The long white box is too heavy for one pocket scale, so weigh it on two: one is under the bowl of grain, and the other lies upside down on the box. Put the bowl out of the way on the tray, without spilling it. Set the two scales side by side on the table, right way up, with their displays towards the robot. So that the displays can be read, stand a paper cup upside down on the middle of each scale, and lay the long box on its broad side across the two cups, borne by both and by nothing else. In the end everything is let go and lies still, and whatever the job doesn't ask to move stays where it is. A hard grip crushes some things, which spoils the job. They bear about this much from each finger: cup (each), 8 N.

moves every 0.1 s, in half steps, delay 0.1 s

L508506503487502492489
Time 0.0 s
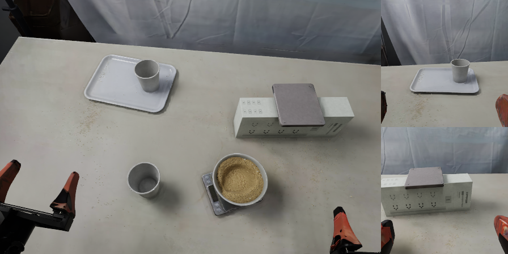C559 R574611274508520598600500492100 L434607293520509598598504480100

L519510508474506483489
L528512511463508477495
L536510510460510471500
L540508511458508471489
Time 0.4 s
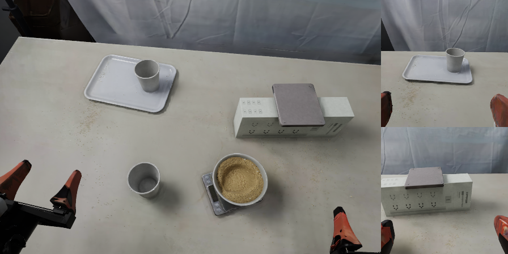C559 R574611274508520598600500492100 L437609294524523594597492477090

L544510510456508471489
L550508512456506473494
L554510511454506476500
L562510512455504478489
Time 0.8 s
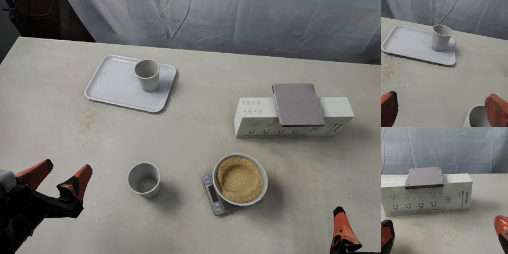C559 R574611274508520598600500492100 L444611296532542585594474478079

L566510512453502480489
L574512513454500484494
L580514512454498488500
L584516509457496492489
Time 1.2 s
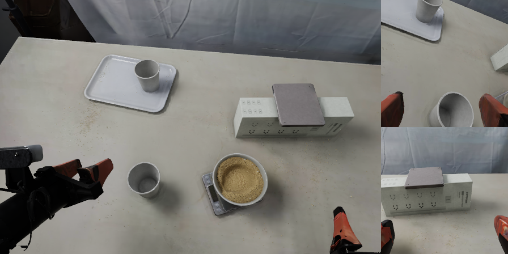C559 R574611274508520598600500492100 L456614298539560570590459486067

L586518507461496493489
L573516505467496496495
L575518500471494498488
L578520496472494500488
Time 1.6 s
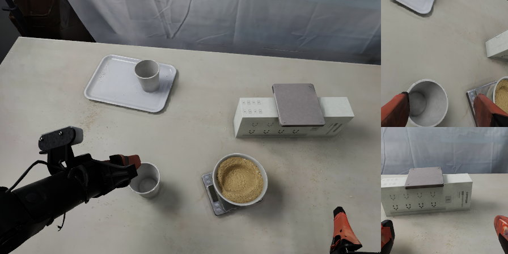C559 R574611274508520598600500492100 L468617299540571559589454496054

L584522495472494500494
L560516496482496502500
L560516492484496502500
L567522487482494502500
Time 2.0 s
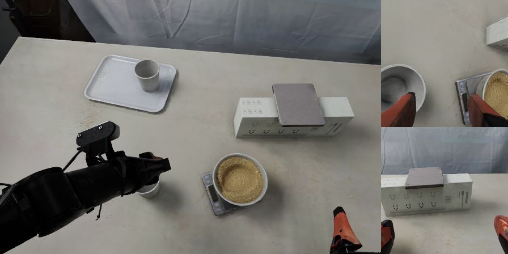C559 R574611274508520598600500492100 L480621299537579549589455505045

L579526486480492505500
L559520488486494504500
L557522487488494504489
L562526484489492506489
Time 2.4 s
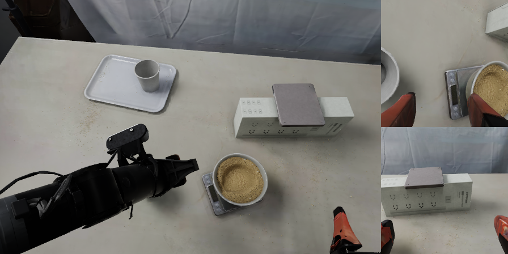C559 R574611274508520598600500492100 L491625296534584542589457513040

L572530481489492506495
L556522483492494503500
L546520484494494503500
L538518485494494503500
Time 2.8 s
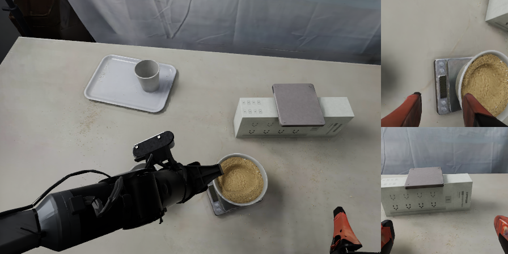C559 R574611274508520598600500492100 L501629294531587539589459518035

L536518485495494505500
L530516486497496504500
L525514489
L521510491498498502500
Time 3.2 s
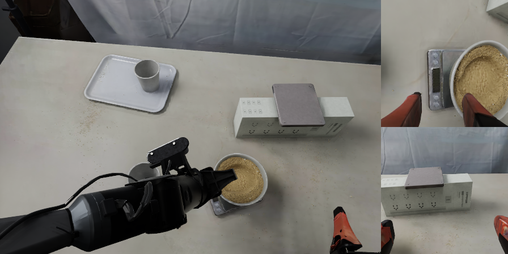C559 R574611274508520598600500492100 L506632292529588537589461522035

L519508491
L517508492498498502500
L517508492
L515508492499498504500
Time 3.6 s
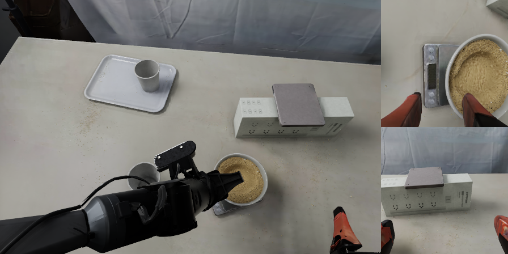C559 R574611274508520598600500492100 L509634291529589536589462524035

L511506494
L507502495
L504500498
hold
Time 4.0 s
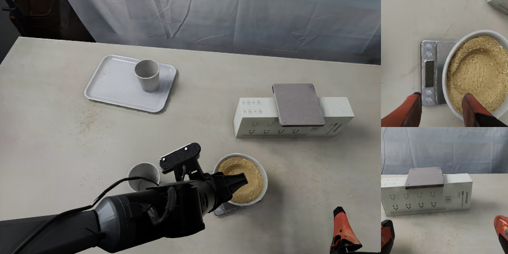C559 R574611274508520598600500492100 L511635290528589536589462525035

hold
hold
hold
hold
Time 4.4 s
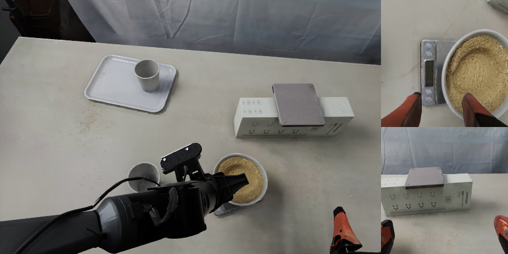C559 R574611274508520598600500492100 L511635290527589536590463525035

hold
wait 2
L506520511
L513542523
L516548526
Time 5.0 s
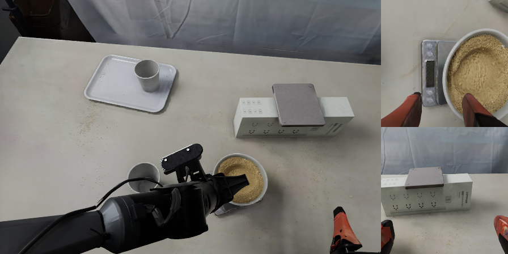C559 R574611274508520598600500492100 L511638291525590536590465524035

L517542526
L515534524501500494500
L515532522501500494500
L510520517501498494465
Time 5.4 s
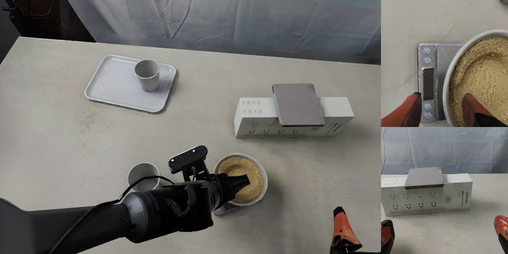C559 R574611274508520598600500492100 L514645294526590536590464523035

L503512510499498496465
L501504506500498498481
L499504504500500498496
L499504504
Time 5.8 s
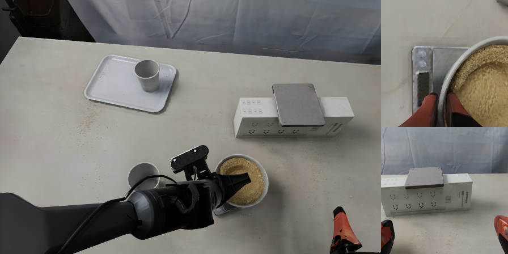C559 R574611274508520598600500492100 L515646295527589536590463525006

L499504504
L496492502
L496480502
L492470497
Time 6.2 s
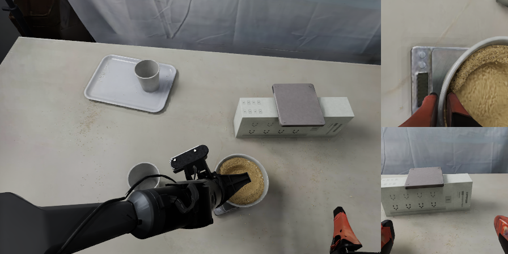C559 R574611274508520598600500492100 L515646295528589536590462524006

L487460492
L486450484
L487444479
L500450486501500494496
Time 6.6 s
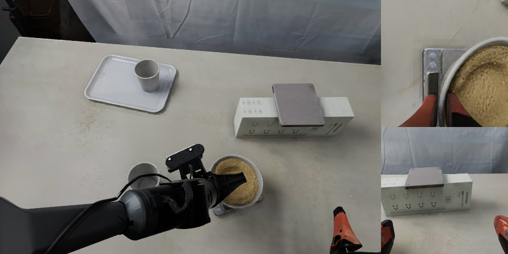C559 R574611274508520598600500492100 L511643294524590536591466525006

L511458489501502492496
L515468492501502492496
L517470494501502490496
L518468496503502490496
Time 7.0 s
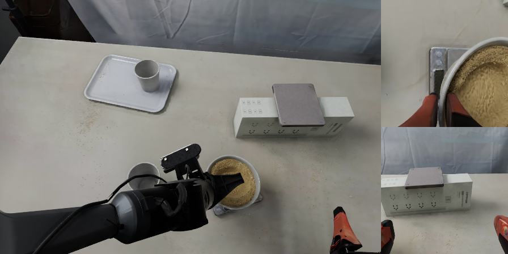C559 R574611274508520598600500492100 L509641293522591535591468526006

L518468496503502490496
L516474498503502492496
L512482498501500494496
L508490499
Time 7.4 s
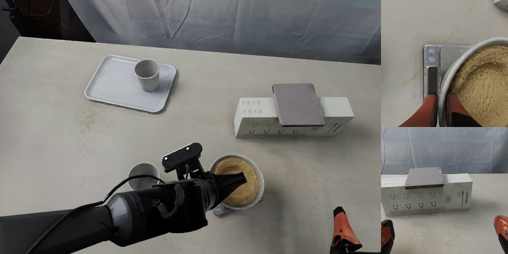C559 R574611274508520598600500492100 L511638292526590536590464525005

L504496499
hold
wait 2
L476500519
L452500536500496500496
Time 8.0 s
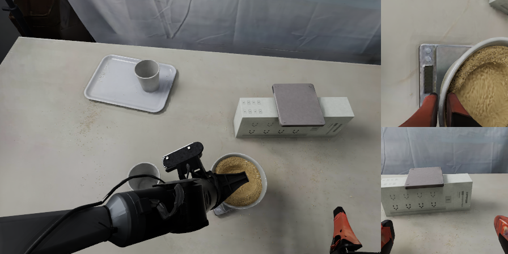C559 R574611274508520598600500492100 L511637292527589536590463525005

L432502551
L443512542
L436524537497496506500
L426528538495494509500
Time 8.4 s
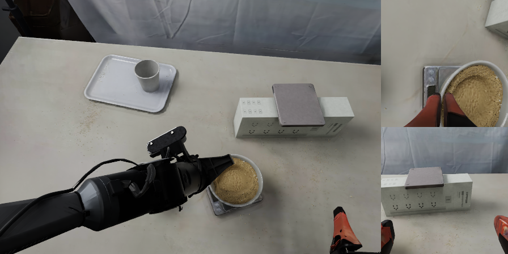C559 R574611274508520598600500492100 L504634300530587538588459525000

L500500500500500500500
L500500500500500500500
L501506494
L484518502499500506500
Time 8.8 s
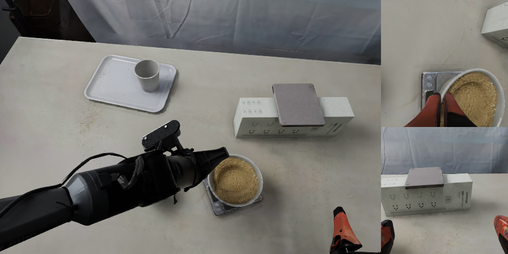C559 R574611274508520598600500492100 L504631302532586539586456526000

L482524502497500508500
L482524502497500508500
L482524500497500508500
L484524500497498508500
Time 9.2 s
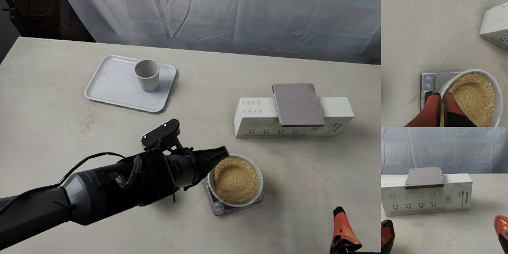C559 R574611274508520598600500492100 L504631302533586540586456525000

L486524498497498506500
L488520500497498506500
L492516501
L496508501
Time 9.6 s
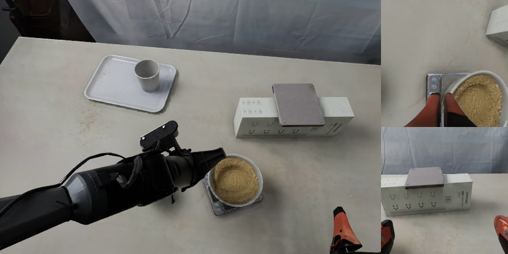C559 R574611274508520598600500492100 L502633302530587539587458526000

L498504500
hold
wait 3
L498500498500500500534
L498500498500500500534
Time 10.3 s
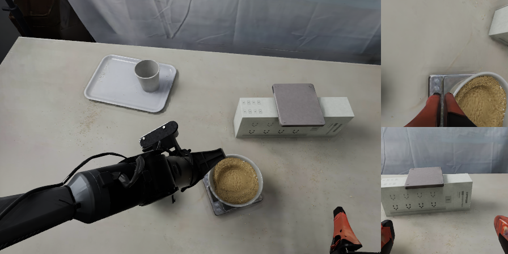C559 R574611274508520598600500492100 L502634302530587539587459526005

L500500500500500500523
L500498500
hold
hold
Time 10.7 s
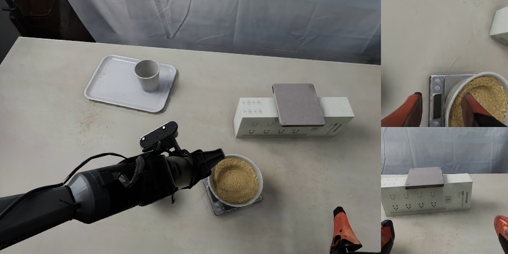C559 R574611274508520598600500492100 L502634302529588538587459526034

hold
L512518484499510504500
L522538469497520508500
L529554460495528511500
L535560457493530511500
L533554472495522505500
L528544486498512500500
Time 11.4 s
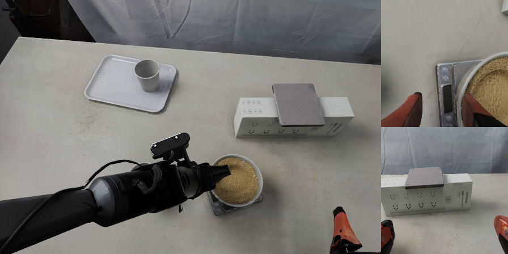C559 R574611274508520598600500492100 L505643297527591532593467515034

L526536499499506496500
L522544501
L516544498
L500500500500500500500
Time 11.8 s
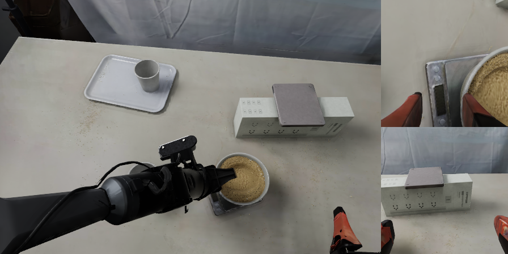C559 R574611274508520598600500492100 L508644298531589533592463513034

L500500500
hold
L500504498
hold
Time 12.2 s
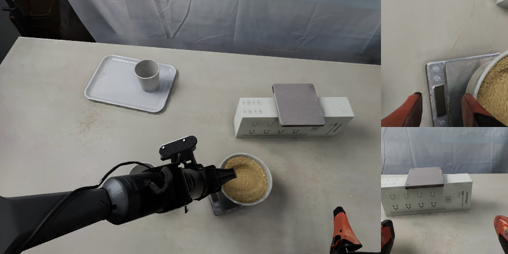C559 R574611274508520598600500492100 L508644298531589533592463513034

hold
L502484498500504500500
L502468498
L509458493500506500500
L521454489499506496500
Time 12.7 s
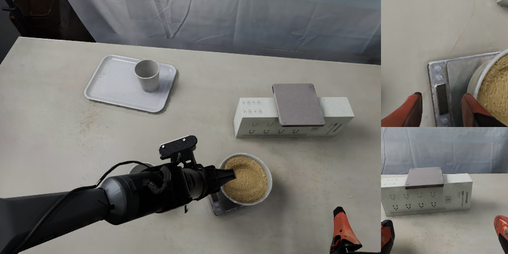C559 R574611274508520598600500492100 L508642298530590532593465511034

L524466487499506496500
L524476485499506496500
L522482483499504496500
L522484485
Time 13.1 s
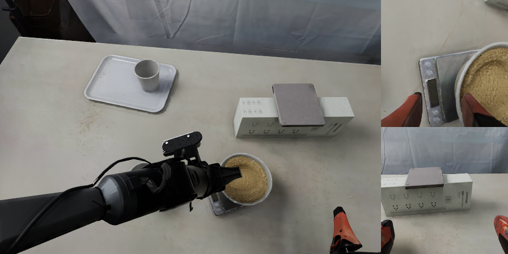C559 R574611274508520598600500492100 L510639297531590532593465510034

L522484485499504496500
L519484488
L515488490
L511492493
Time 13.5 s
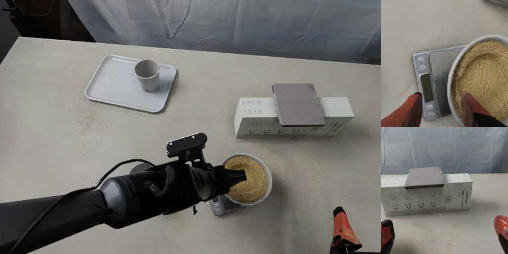C559 R574611274508520598600500492100 L512638295532590531593464508034

L509492495
L509492495
L509492495
L507494495
L506496497
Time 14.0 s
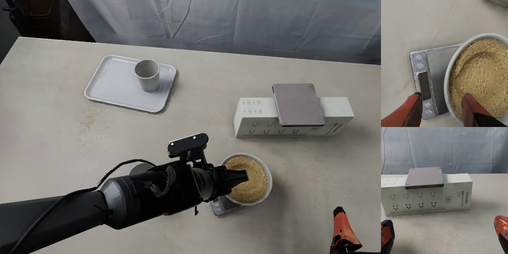C559 R574611274508520598600500492100 L513637295532589531593464508034

L502496500
hold
hold
hold
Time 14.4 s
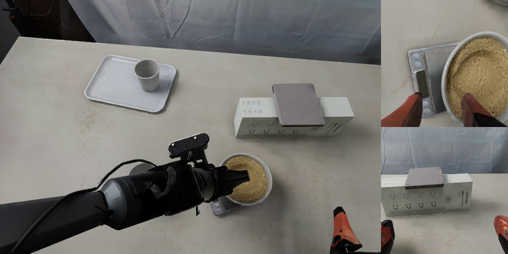C559 R574611274508520598600500492100 L513637295533589531593463508034

L507516507
L514534512
L516542516
L518542518
L516536518
L517534520
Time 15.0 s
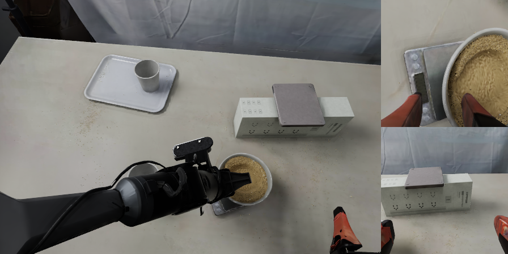C559 R574611274508520598600500492100 L515643295532590530593464508034

L512524517502498498467
L508514515502498498467
L504506512502498498482
L499508508
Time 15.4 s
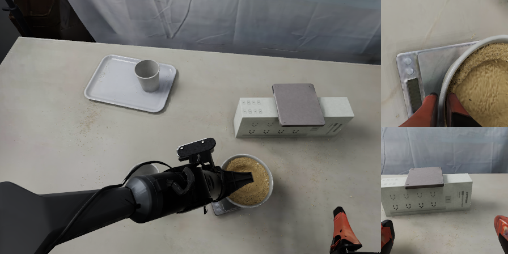C559 R574611274508520598600500492100 L517645296533589530592463509005

L499508508
L499508508
L499496508
L497484506
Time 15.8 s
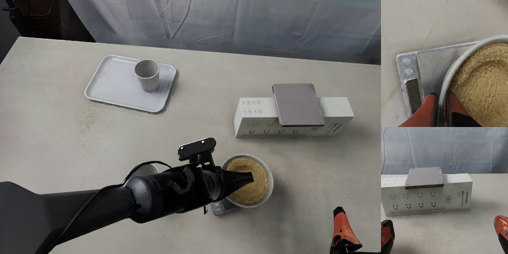C559 R574611274508520598600500492100 L517645297533589530592463508005

L492474501
L489464495
L484454488
L486446482
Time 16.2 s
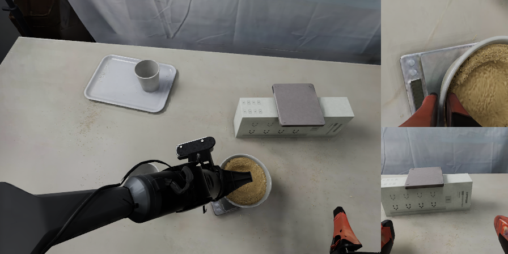C559 R574611274508520598600500492100 L515644296530590530594466508005

L494452485499500494496
L505462491501500492496
L511470493501500492496
L511474494501500492496
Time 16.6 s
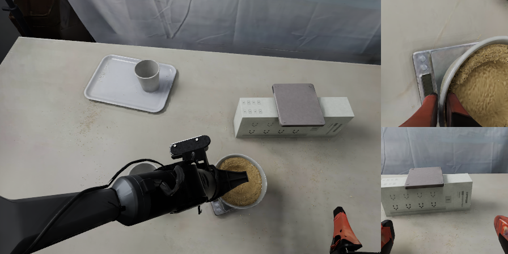C559 R574611274508520598600500492100 L512641295529591530594467509005

L511474494501500492496
L514472496501502490496
L512476496501500492496
L510484497501500494496
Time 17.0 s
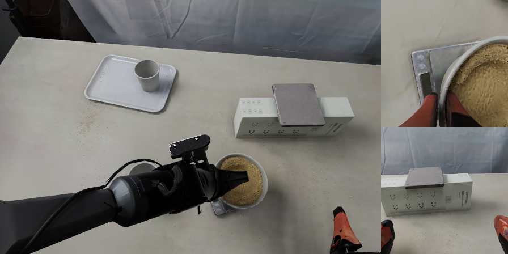C559 R574611274508520598600500492100 L513639295530590530593466509005

L508490499
L506494501
L504496503
L504496503
L504496501
L502498502
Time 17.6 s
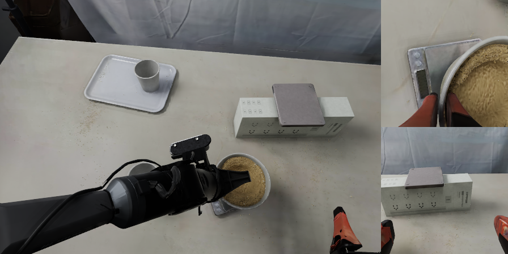C559 R574611274508520598600500492100 L514638294532590530593464509005

hold
hold
hold
hold
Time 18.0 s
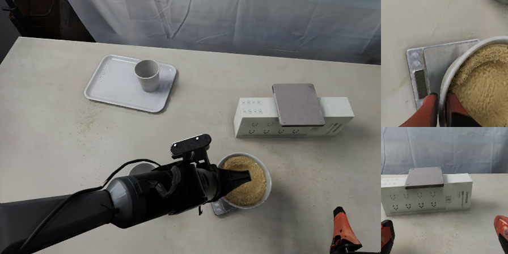C559 R574611274508520598600500492100 L514638295532590530593464509005

hold
L476500517500498500496
L452500536500496500496
L432502549500492502496
L443506540498492502496
L442508538498494502496
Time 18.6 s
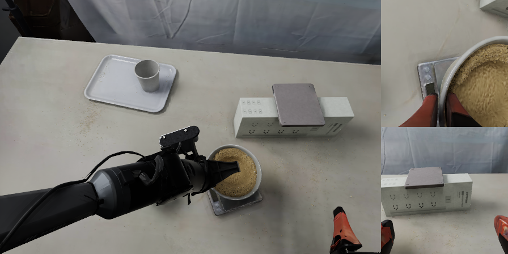C559 R574611274508520598600500492100 L506637301531589532592464511005

L439506540498494500496
L430504547498492500496
L446504535498492500496
L448506535498492500496
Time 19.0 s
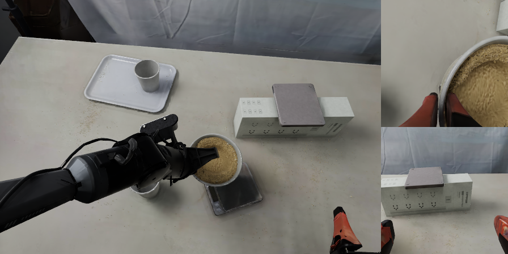C559 R574611274508520598600500492100 L497637308530589533592464514005

L441506540498492498496
L432506547498492498496
L446504535498494500496
L448504535498494500496
